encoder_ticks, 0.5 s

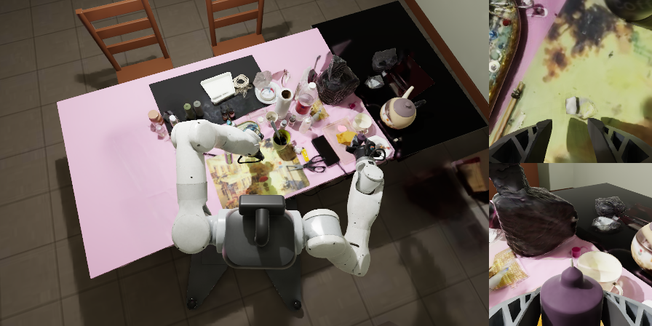R joints -112 -56 123 -113 39 38 3, 441 -481 185, 90 -15 -41, -16 -99 1, 38. L joints 159 87 -122 -96 -144 17 17, 411 4 49, 21 -17 -96, -64 -77 0, 28. Camera -47 52 1272, 31 0 -95, 3 -100 1
769,1408,3446,766,2491,2475,2081,38,3853,3035,658,959,411,2240,2240,28

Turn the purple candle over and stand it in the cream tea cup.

839,1426,3403,840,2485,2430,2077,20,3880,3049,659,991,415,2241,2237,28
